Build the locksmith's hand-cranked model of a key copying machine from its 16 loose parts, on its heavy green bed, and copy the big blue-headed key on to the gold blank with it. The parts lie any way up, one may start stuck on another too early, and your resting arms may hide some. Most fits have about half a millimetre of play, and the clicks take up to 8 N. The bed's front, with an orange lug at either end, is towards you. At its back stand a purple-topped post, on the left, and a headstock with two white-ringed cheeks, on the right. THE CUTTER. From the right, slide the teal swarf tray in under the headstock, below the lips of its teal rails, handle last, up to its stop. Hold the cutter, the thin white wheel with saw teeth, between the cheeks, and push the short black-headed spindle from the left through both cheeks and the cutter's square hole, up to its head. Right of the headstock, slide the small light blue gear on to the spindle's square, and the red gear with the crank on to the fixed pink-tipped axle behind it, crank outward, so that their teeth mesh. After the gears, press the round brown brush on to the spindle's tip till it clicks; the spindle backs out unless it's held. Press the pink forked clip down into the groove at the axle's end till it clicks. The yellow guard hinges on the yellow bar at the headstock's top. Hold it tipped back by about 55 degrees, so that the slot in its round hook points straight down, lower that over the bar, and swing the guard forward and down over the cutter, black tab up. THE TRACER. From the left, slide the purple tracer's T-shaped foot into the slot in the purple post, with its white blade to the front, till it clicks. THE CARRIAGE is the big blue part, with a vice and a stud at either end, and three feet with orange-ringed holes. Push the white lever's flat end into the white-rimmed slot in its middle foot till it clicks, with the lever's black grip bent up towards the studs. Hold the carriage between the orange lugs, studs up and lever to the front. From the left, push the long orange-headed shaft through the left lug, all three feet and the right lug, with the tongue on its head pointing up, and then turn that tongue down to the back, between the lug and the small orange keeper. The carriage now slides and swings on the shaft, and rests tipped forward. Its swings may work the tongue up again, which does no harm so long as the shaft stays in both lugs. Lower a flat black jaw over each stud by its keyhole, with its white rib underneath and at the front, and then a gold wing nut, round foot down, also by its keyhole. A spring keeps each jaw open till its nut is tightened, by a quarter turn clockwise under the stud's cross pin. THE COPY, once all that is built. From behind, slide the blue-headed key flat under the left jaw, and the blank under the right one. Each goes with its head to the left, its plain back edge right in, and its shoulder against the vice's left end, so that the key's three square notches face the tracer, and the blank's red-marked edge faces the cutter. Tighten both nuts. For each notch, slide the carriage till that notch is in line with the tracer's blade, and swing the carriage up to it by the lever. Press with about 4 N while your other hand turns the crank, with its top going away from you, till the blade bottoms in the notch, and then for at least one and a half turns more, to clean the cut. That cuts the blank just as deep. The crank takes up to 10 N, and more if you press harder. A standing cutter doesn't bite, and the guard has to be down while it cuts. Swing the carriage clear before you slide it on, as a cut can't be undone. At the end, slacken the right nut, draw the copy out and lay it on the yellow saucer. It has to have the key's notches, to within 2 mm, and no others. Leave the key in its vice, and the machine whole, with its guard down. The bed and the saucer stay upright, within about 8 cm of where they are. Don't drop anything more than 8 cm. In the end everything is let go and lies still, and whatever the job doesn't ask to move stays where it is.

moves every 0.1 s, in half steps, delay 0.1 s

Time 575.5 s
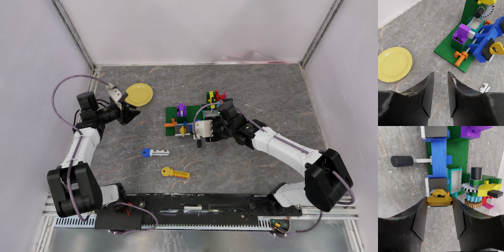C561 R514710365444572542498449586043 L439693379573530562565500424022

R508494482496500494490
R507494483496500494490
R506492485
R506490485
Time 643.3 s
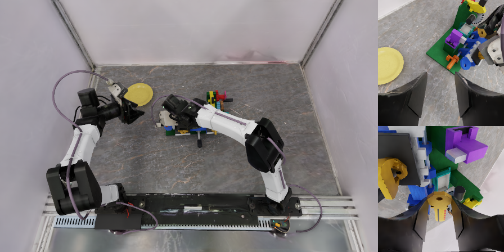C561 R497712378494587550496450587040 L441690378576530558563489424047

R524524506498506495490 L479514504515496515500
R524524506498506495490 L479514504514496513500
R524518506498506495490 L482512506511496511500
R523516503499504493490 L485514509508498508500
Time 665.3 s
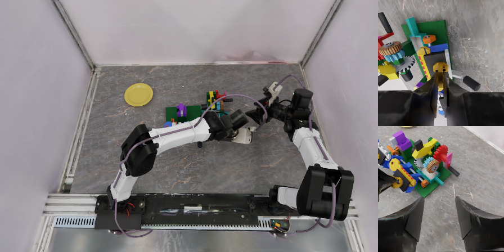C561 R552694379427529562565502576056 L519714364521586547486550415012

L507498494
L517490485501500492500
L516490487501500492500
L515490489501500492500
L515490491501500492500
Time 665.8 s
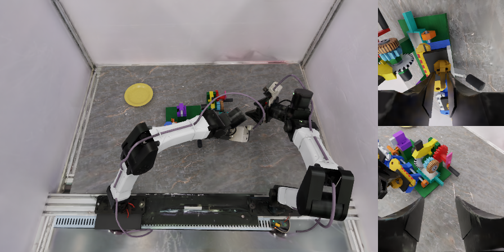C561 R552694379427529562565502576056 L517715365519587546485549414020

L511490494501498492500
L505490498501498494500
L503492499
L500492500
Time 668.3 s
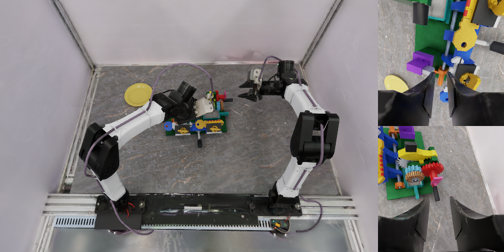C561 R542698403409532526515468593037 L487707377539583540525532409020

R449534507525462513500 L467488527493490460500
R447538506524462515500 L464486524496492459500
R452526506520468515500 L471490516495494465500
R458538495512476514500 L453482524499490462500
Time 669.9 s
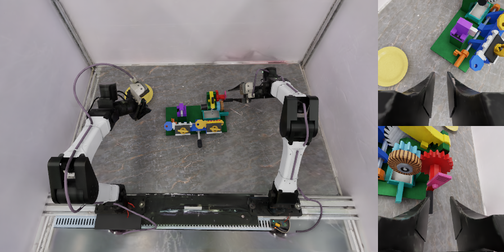C561 R535715410403524509496449586037 L448697383567548557563505422020

R489500485493496506500 L482484492509504480500
R495498491495498502500 L487488490508506482500
R500498496 L482490490505504483500
L482490490504502484500
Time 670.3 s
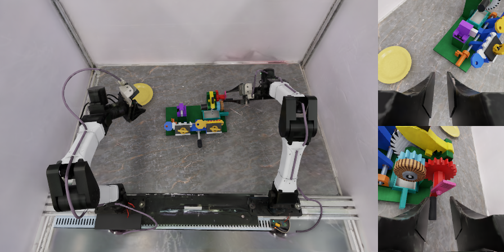C561 R533715408403521507495450587037 L443694381569540561565503424020

L488492493504504486500
L491496492503504488500
R502498505 L489498491503504488500
R501498507 L487500490503502488500
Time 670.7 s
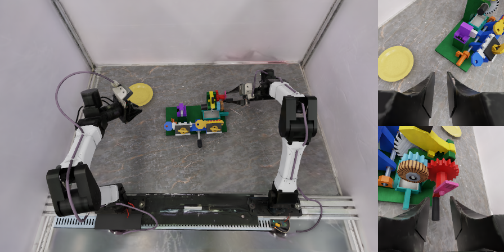C561 R533716407402521506495453588037 L440693380570535562566503425020

R501498507 L491500492502504490500
R500502504 L495500496501504492500
R501504503 L500500500501504494500
R502506501 L502504501501504494500
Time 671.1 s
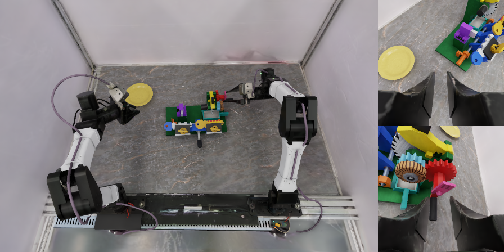C561 R533715407402521507495451587037 L438692379570532563566502425020

R500504500 L500506500500504496500
L500506500500504496500
L500506500
L501506503
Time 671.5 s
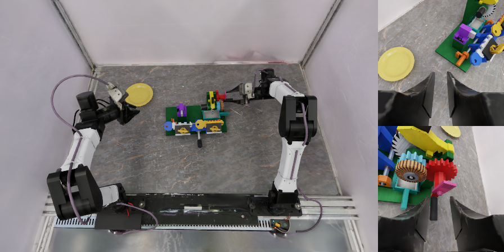C561 R533715407402521506495452587037 L438691379571530563566502425020

L501508503
L499510502
L500506500
hold
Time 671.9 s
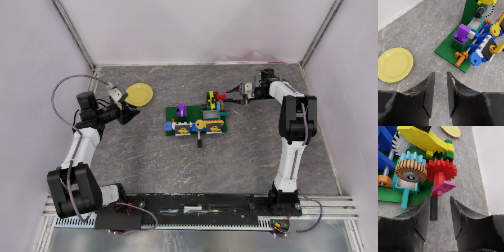C561 R533715407402521506495452587037 L439692379572530562565501424020

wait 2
R506518502
R510530507
R512540507
R512536507500502500500
R509526510
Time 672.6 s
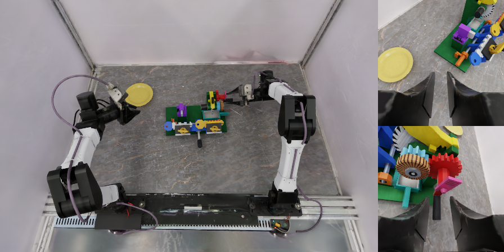C561 R533719407402521506495453588037 L439692379572530562565501424020

R511516511506502501500
R511520511
R511520509
R511524509
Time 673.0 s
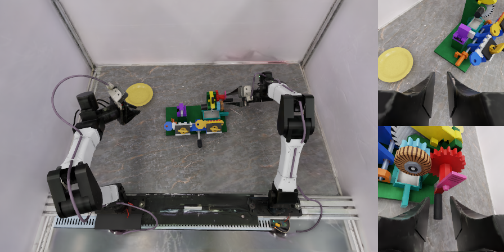C561 R533721408402521506495452588037 L439692379572530562565501424020

R511524509
R513524510
R513518510
R513512510
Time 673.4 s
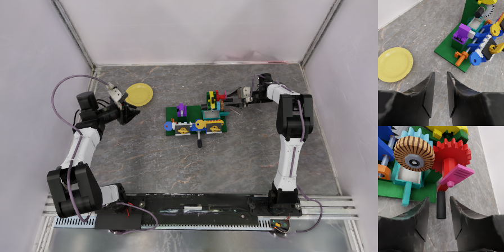C561 R533724408402521505495453588037 L439692379572530562565501424020

R513506510
R513502510
R513502510
R513502510
R511502509
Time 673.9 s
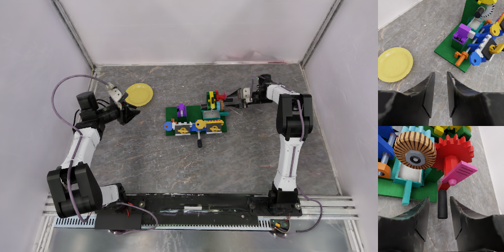C561 R533725408402521506495453588037 L439692379572530562565501424020

R508500508
R503498503
hold
hold
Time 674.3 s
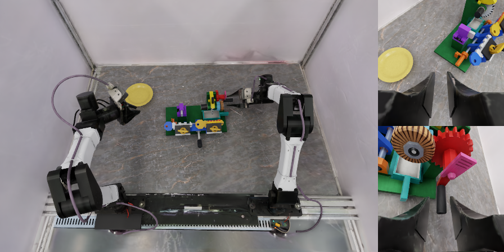C561 R534726409403521507496452587037 L439692379572530562565501424020

hold
R498498499500500500464
R498498499500500500464
R498498499500500500477
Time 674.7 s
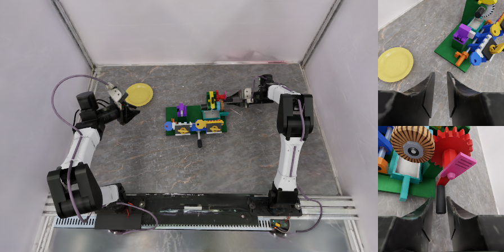C561 R534726409403521507496451587020 L439692379572530562565501424020

R498498499497500501486
R499498497497500501486
R499498497498500499486
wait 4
L502480501498500499521
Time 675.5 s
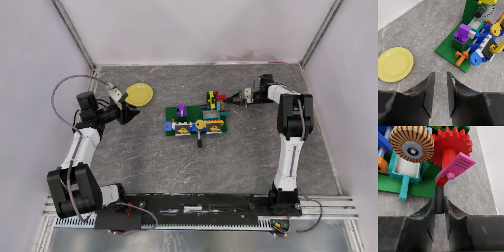C561 R534726409403521507496451587015 L439692379572530562565501424020

L504458500496500500521
L510430502489498500516
L512402507489494500500
L531426509477490499500
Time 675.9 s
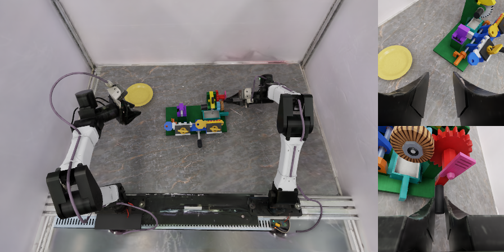C561 R534726409403521507496451587015 L439688379571532562566498425041

L547468507462486497500
L559512503449480498500
L558534507444476500500
L555542508444470504500
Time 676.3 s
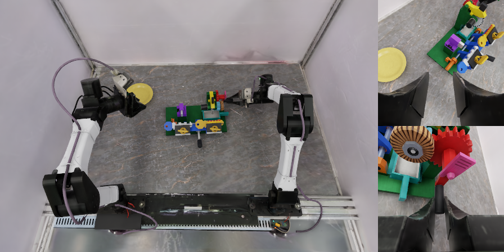C561 R534726409403521507496451587015 L447682379570541559568488428041

L554540510447468506500
L558534507450464509500
L559532505453462513500
L560530502458458517500
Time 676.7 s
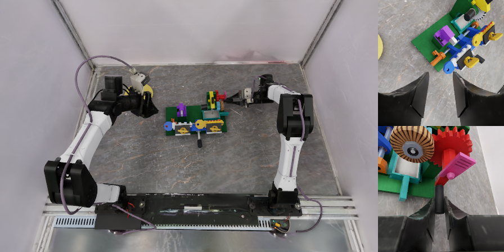C561 R534726409403521507496451587015 L458690378562559552575473440041

L560530497462456519500
L562530492466450523500
L563528490471448527500
L565522486479446528500
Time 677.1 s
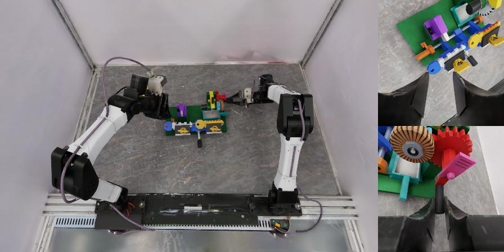C561 R534726409403521507496451587015 L469696374548575546586471458041

L563518484487444529500
L540510493494452524500
L538504492503452523500
L541500489510452524500
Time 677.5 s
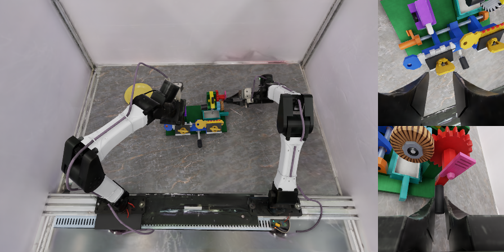C561 R534726409403521507496451587015 L481701368529584545595480475041

L538496492512458523500
L554492481520462519500
L550490480526460520500
L542486488528462516500
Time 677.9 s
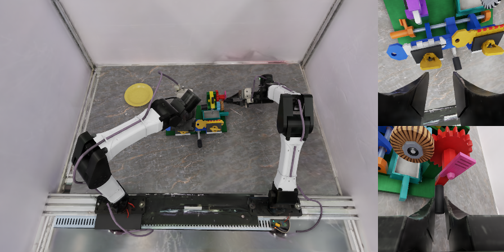C561 R534726409403521507496451587015 L489702362514585551599491488041

L551488482534468512500
L552492481537470509500
L546494485537472509500
L537518494533478505500
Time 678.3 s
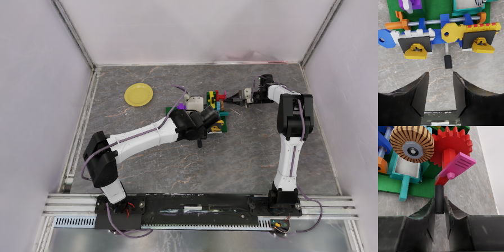C561 R534726409403521507496451587015 L498703356503579561600499497041

L520536509525482502500
L508546517522486500500
L503542519517488501500
L506540522514490502500
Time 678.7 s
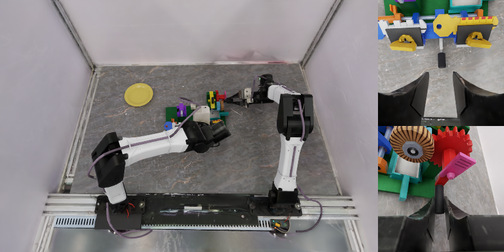C561 R534726409403522507496451587015 L501708353498574567600500502041

L506532522513492501500
L503532523511494500500
L500532520510494502500
L500522520510494502500
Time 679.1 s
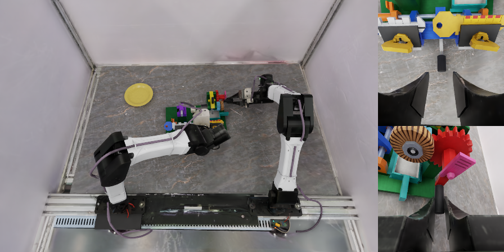C561 R534726409403522507495451587015 L501713353498573568600500504041

L502520520510496502500
L500520522509496504500
L498524521509496504500
L498524521508496506500
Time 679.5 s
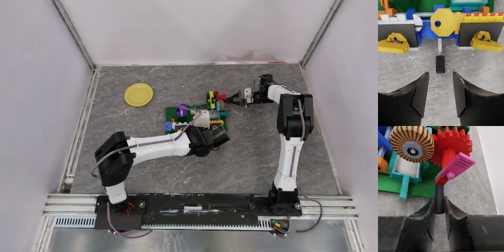C561 R534726409403522507495451587015 L502715354499573568600499504041

L495522522508496506500
L495516522508496506500
L493512521508496506500
L492508518508496506500
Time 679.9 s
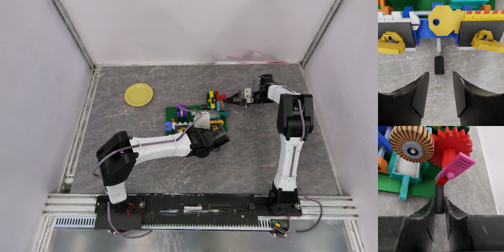C561 R534726409403522507495451587015 L502717354499573569600498504041

L492508518508496508500
L490508518508496508500
L490506518508496508500
L493504517507496505500
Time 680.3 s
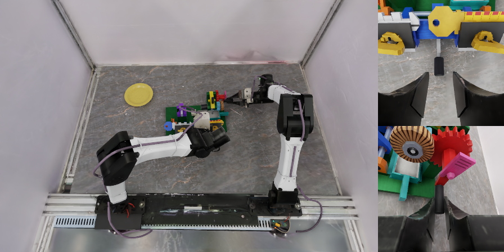C561 R534726409403522507495451587015 L502718354498572569600499504041

L495502513505498504500
L497498507
hold
hold
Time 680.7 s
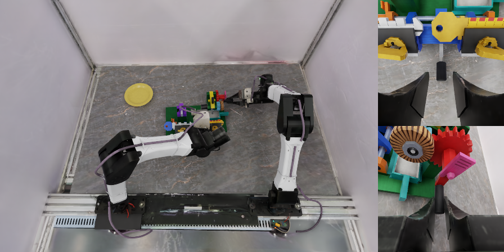C561 R534726409403522507495451587016 L501719356496570571600501506041

hold
hold
L503518503501500498500
L503532508
L503542512503500499500
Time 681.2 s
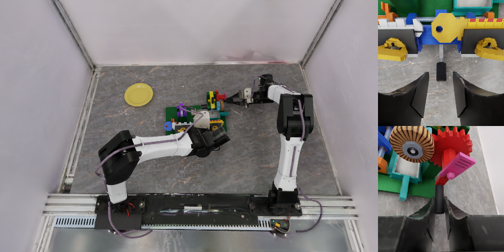C561 R534726409403522507495451587015 L502719357496570571600500505041

L502536510
L504528510
L504520510
L502520510
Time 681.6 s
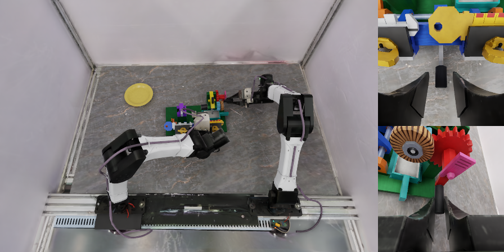C561 R534726409403522507495451587015 L502724358496570572600501505041

L499520506
L499520506
L500518504
L498520506
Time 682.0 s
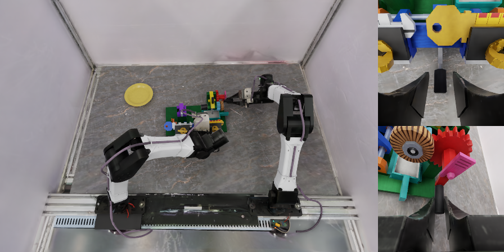C561 R534726409403522507495451587015 L502727359496569572600500505041

L498520504
L499514502
L500508500
L500504500
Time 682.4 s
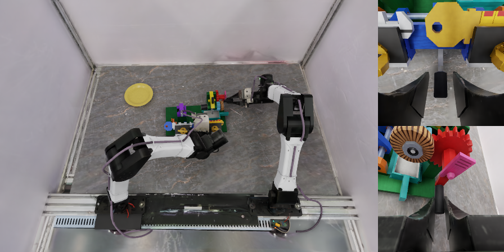C561 R534726409403522507495451587015 L502729360496569572600500505041

L498504499
L498504499
L498504499
hold
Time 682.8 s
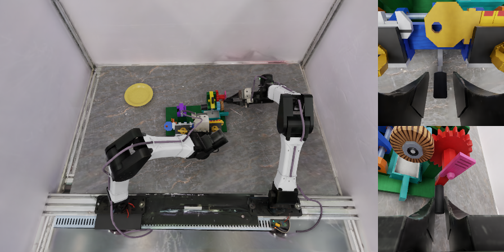C561 R534726409403522507495451587015 L502729360496569572600500505041

L500502500500500500460
L501502498500500500460
L501502498500500500471
L501502498500500500481
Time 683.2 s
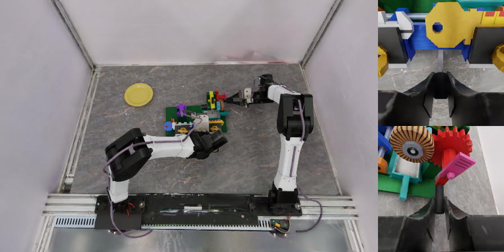C561 R534726409403522507495451587015 L501729360496569572600500506019

L501502498500500500481
L501502498500500500481
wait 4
L498496499491500501490
L498490499482500501490
L498484499476500501490
L499478502470502498490
L499474502468502497490
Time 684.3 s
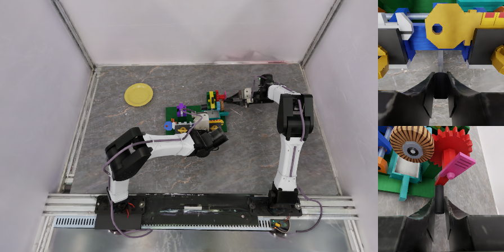C561 R534726409403522507495451587015 L501729360496572569600501506019

L499472502468502497490
L498470504467502497490
L500470504467502497490
L499470506468502497490
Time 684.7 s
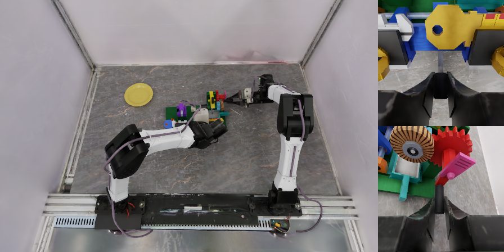C561 R534726409403522507495451587015 L501726360496580559600501506019

L499470506468502497490
L499470508470500498490
L498470510471500496490
L497476507480496502490
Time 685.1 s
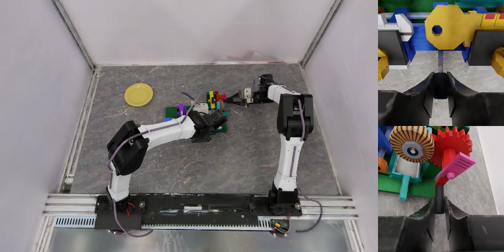C561 R534726409403522507495451587015 L501723361496588548600502506019

L494482504489494506490
L488488503494492508490
L482488506498492506490
L482486507498492504490
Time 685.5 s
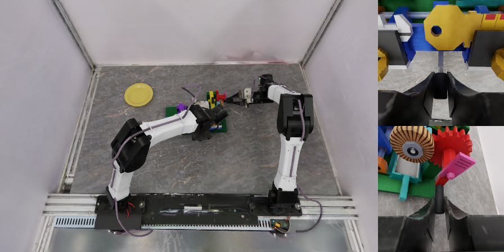C561 R534726409403522507495451587015 L501723362494590542600504506019

L485486509499492502490
L487486510499492502490
L493486510500498496490
L500486511500502489490
L499486508500502489490
L497486507499500491490
L498480510501500492490
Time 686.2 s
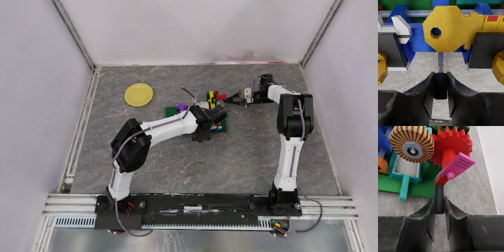C561 R534726409403522507495451587015 L501724361495591542600504505019

L497474512501500492490
L497474512503498493490
L497474512503498493490
L497476512503498493490
